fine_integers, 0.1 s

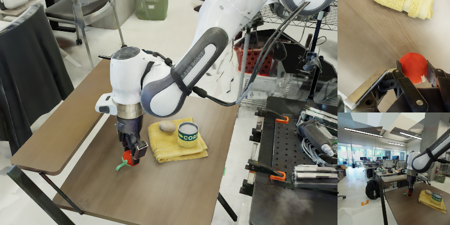R 693 169 49, 1 2 -100, -81 59 1, 41. Camera 326 907 812, 26 -76 -59, -95 -32 0
69331,16915,4918,-14100,27898,214,4073

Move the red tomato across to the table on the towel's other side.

69789,17174,4095,-14340,27969,90,4
